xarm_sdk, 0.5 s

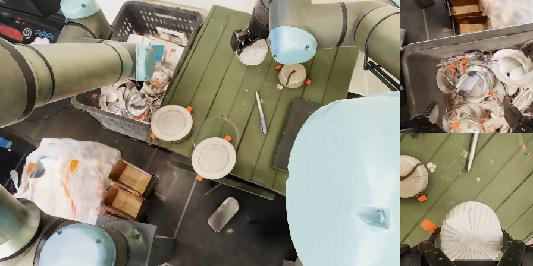R 583 7 111, 15 19 -97, -48 87 9, 77. L 488 377 11, -3 -4 -100, 34 94 -4, 87. Camera 77 3 765, 34 15 -93, 18 -98 -9
right.set_servo_cartesian([583.0, 7.3, 111.2, 174.5, 12.7, -152.2])
right.set_gripper_position(751)
left.set_servo_cartesian([487.5, 376.9, 10.5, -177.4, -0.7, 159.9])
left.set_gripper_position(848)

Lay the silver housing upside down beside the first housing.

right.set_servo_cartesian([596.7, -15.2, 34.5, 179.8, -0.1, -151.2])
right.set_gripper_position(368)
left.set_servo_cartesian([486.1, 382.8, -61.6, -180.2, 0.0, 159.9])
left.set_gripper_position(850)
